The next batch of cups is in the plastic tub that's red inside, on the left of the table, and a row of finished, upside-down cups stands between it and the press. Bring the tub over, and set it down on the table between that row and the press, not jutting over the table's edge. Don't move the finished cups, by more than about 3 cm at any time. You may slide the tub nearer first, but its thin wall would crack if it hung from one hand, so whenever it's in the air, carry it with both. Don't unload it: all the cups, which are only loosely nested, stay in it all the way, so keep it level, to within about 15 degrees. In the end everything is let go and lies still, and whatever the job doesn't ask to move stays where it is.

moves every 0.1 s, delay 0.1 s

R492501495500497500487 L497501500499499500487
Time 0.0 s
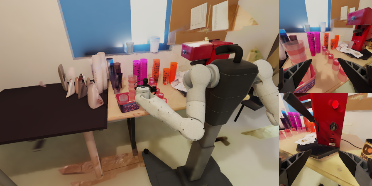C532 R709658514445528579582499558080e703632396 L514628475519528594598499481080e563629368

R485503490500494500487 L494501499498499500487
R467505482499489499479 L487502499497498499479
R454505477498485499486 L482503498496497499486
R439503476498482498479 L477504497495496499479
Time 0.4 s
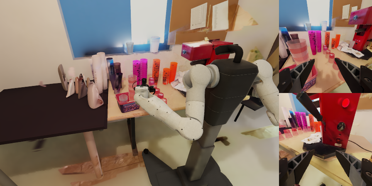C532 R700659509436529572575498567059e702631395 L511629475517531594599497483058e561628369

R431502477498481498486 L474505497493495499486
R425498480498482498479 L473506497493494498479
R424496484499483497485e505493497 L474505497493495498486
R423494488499484497491e508498503 L473506497493495499492
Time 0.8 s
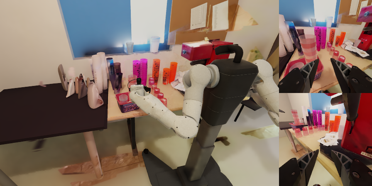C532 R671659501422533553555498583033e702629392 L501631474511539592599493491033e554626369

R423494489499484496500 L473506497493494499500
R423492492501485497500 L474507496492494498500
R423490495501486497500 L474507496492495498500e481486500
R423490497501487497500 L473508497492494498500
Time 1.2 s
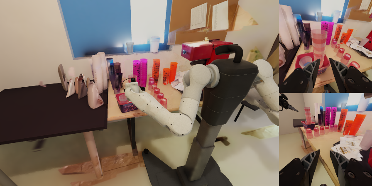C532 R640658497415539535537499593029e704632397 L490633473505548588599490500028e547623370

R423489498503487497500 L474509497492494498500
R423490499504487497500 L475509497492494498500
R423490501504488497500 L475511497491494498500
R423491503504489497500 L476512497491494498500
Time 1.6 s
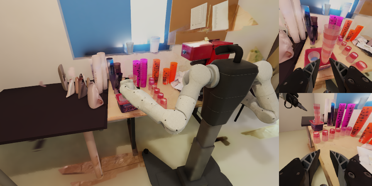C532 R609657495412544519520497598029e703643415 L479637471499557582599487510028e540618371

R423490504504490498500 L476512497491494498500
R422491504504490498500 L477514496490493497500e483483504
R421492503504490498500 L478515497490493497500e482482504
R421492502505491499500 L480518496489493497500
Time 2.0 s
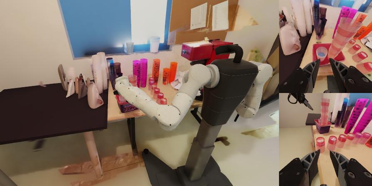C532 R582657494413548509507495600029e690653436 L470641470494566575597486520028e534614374

R422493500504491499500 L481519496489492497500
R428495498503491498500 L485518498490493497500
R433495499503492499500 L487517499491494498500
R444495498503494499500e452488516 L491515499493495498500e489486504
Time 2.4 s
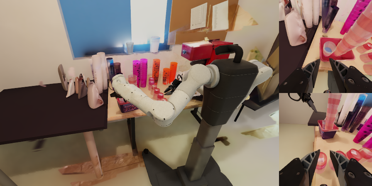C532 R550658494414551499493490599029e666653454 L462649468489578561593487534028e527610377

R452496497503495499500 L494514500494495498500e490479501
R466496496502496500500 L496512497494497499500
R479497498 L499509497496499499500
R490498499 L500504499
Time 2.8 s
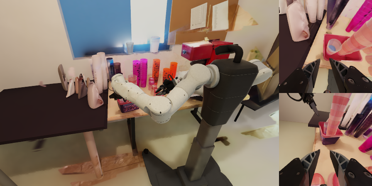C532 R534657493415553495487487598029e652649459 L459654468487583555591488541028e524605378

R496498499 L500502500e498495499
hold
hold
hold
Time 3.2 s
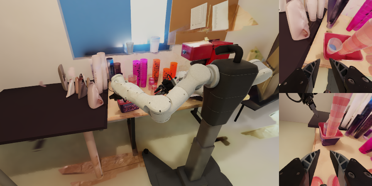C532 R532657493415553495487487598029e651648459 L459655468487583554590487541028e523604379

hold
L497506508
L494513516
L494524521500501500500
L494530523e484490518
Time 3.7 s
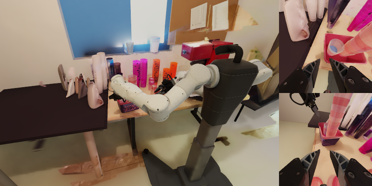C532 R532657493415553495487487598029e651648459 L458658472487583554590488541028e521603382

L496532520e485487517
L497531514
L499524509
L499514508
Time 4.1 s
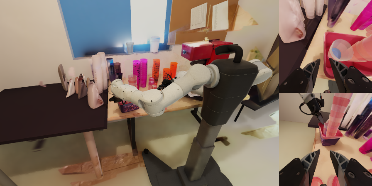C532 R532657493415553495487487598029e651648459 L456669480487583554591488540028e516601388

L499507504499501500472
L500503501499501500472e497495503
L501500500500500500485
L501501498
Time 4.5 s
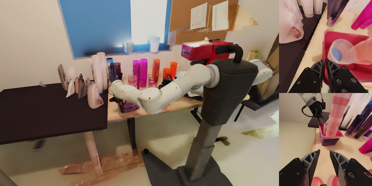C532 R532657493415553495487487598029e651648459 L455671482487583554591488540004e515600390

hold
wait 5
L501501500
L503501501
L506501503500502499496
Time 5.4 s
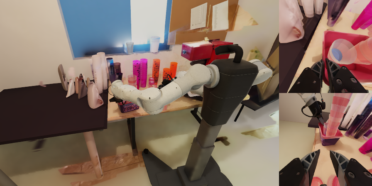C532 R532657493415553495487487598029e651648459 L455671481487583554591488540004e515600390

L509501505500503499496
L513501508500504500496
L516501510500504500496e497492501
L518501511500505500496e497491501
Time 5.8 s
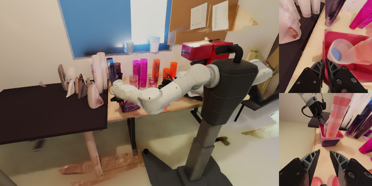C532 R532657493415553495487487598029e651648459 L459671483489583555592488538004e515599390

L519501511499506500496
L521501513499506500496
L522501514500506500496
L524501514500506499496
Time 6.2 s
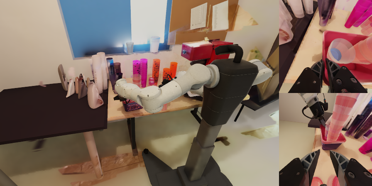C532 R532657493415553495487487598029e651648459 L465671487492583555594488532004e514597390

L525501515500506499496
L525501515500506499496
L525501515500507500496
L523500513499506500496e495491506
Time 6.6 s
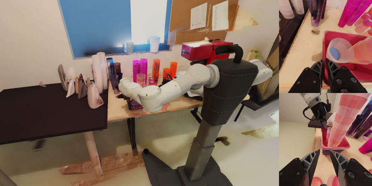C532 R532657493415553495487487598029e651648459 L473671492496583556596488525004e514597391

L522500513499506500496e495490507
L519501511500506500496
L517501511500505500496
L515501509500504500496
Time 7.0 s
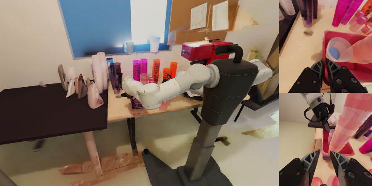C532 R532657493415553495487487598029e651648459 L481671497499583556598488519004e512595393

L514500508500503499496
L510500505
L508501504500502500496
L505501503
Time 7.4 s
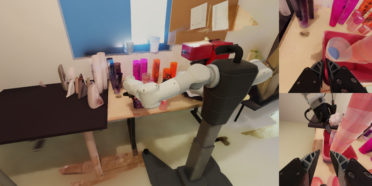C532 R532657493415553495487487598029e651648459 L484671499501583556598488516004e512594394

L504500502
L503500502
L503500502
L503500501
L503501501
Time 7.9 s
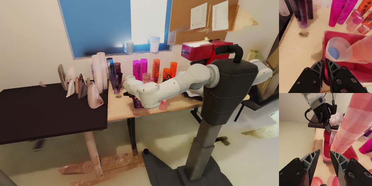C532 R532657493415553495487487598029e651648459 L485671499501583556598488515004e512594394

hold
hold
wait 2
R492506498
R492506498e497498504 Le500499501
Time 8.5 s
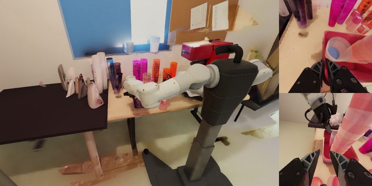C532 R532657493415553496487487598029e651648459 L485671499501583556598488515004e512594394

R488508495
R492505499e498497507 Le500500500
R484512498
R489510501e495496507 Le500500500
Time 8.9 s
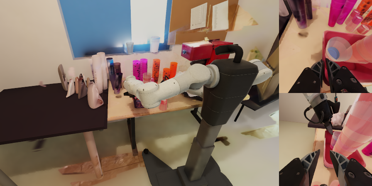C532 R527660491415552495487487598029e649647460 L485671500502583556598488515004e512594394

R484515498
R480517500
R486513498e492494506 Le500500500
R485510498
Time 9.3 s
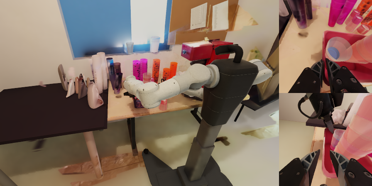C532 R521666491415553495487487598029e645645461 L485671500502583556598488515004e512594394

R488511502
R490510500
R494502499500499501472
R498500500500499500472e500498505
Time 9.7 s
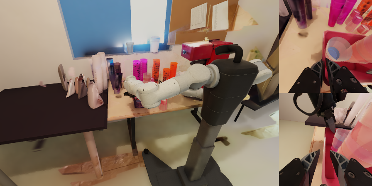C532 R516670491415553495486487598022e642643463 L485671500502583556598488515004e512594394

R500499500499500500484
hold
hold
hold
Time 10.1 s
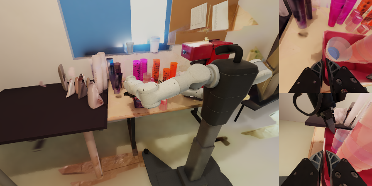C532 R516670491415552495486487598004e642643464 L485671500502583556598488515004e512594394

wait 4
R500494499 L499494499
R501489500 L500488499
R503475501 L502474502
R504463505 L504461506
R506453507e504494518 L505450509503500501497
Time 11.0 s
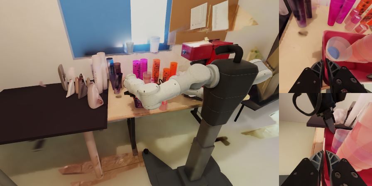C532 R517665490416554493485489598004e643643465 L487667498502585553598488515004e512594393

R507449507e504493520 L507446509503500501497
R508451508503500501497 L507448509504500501497e500492497
R508455507503500502497 L507452509503501501497e498484498
R505467505 L505464506
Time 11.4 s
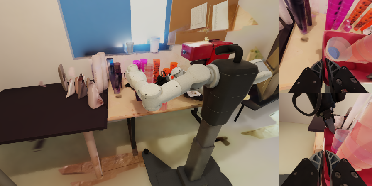C532 R521647491416553494486489598004e644641471 L490650499503584554598487516004e513594390

R503477504 L503474506
R502488503 L501486504
R500494503 L500491505
R499496503 L499494504
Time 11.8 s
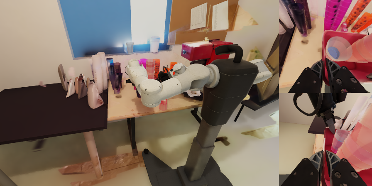C532 R522641492415553494486487598004e644639473 L492643499503584554598488515004e513589390

R499496503 L499494504
R499496503 L499494504
R499496503 L499494504
R499497502 L499495504
R500498501 L499496503
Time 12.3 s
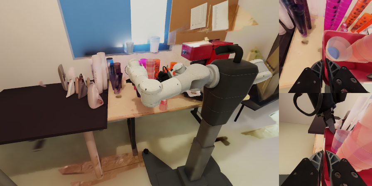C532 R522640492415553494486487598004e644639473 L492642500502584554598488515004e513588390

L499497502
L499498501
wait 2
R504500500 L503499501
R508500501 L508499502
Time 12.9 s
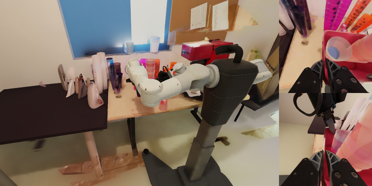C532 R522639493415552495486487598004e644639473 L492641501502584555598488514004e512588391

R518501502500501499497 L518500503
R526502502 L526501504500501500497
R537503504499501500497 L537502506
R544503505499502500497 L544502507500502500497
